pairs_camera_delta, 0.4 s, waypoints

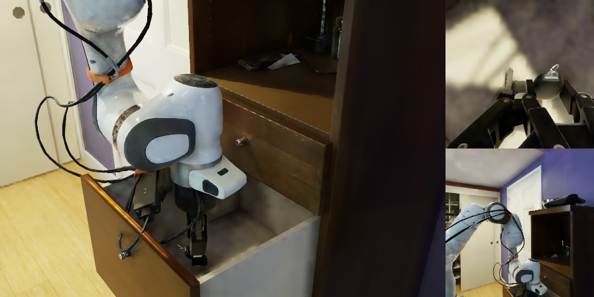R -49 197 886, -2 88 47, -13 -47 87, 32. Camera 513, 0 -89 -46

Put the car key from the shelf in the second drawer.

position x=+10 y=+7 z=+11 rotation rx=-0.8 ry=-0.5 rz=-1.0 grip=-32
